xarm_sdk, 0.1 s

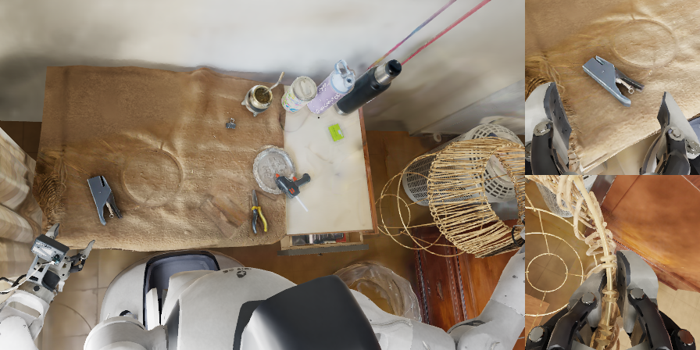R 181 -901 396, 14 -76 -63, -84 -42 33, 2. L 247 345 170, 82 -47 -33, -49 -87 0, 84. Camera 174 215 1265, 18 -31 -93, -7 -95 30
right.set_servo_cartesian([180.7, -901.2, 395.5, 152.5, -44.5, -43.3])
right.set_gripper_position(14)
left.set_servo_cartesian([246.6, 345.5, 170.0, 179.9, -70.5, -29.5])
left.set_gripper_position(567)

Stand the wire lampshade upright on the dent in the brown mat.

right.set_servo_cartesian([194.1, -893.5, 458.9, 151.5, -46.4, -40.5])
right.set_gripper_position(0)
left.set_servo_cartesian([246.6, 345.6, 170.1, 179.7, -70.5, -29.3])
left.set_gripper_position(573)
